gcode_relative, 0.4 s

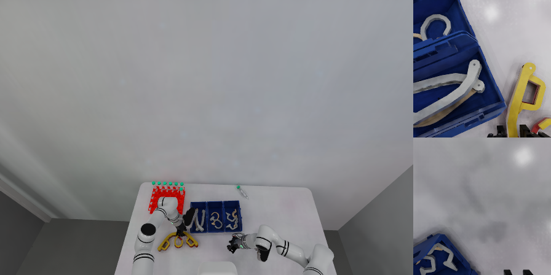R 306 -74 108, 21 35 -91, -86 50 0, 19. L 401 179 32, -6 -16 -99, -94 34 0, 25. Camera -58 28 1317, 68 1 -73, -1 -100 -2

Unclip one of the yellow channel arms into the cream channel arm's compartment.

T1 G91 G1 X0.0 Y0.0 Z0.0 A0.0 B0.0 C0.0 S20.0
T2 G91 G1 X-0.2 Y-0.5 Z-3.9 A-0.1 B0.1 C0.1 S0.0
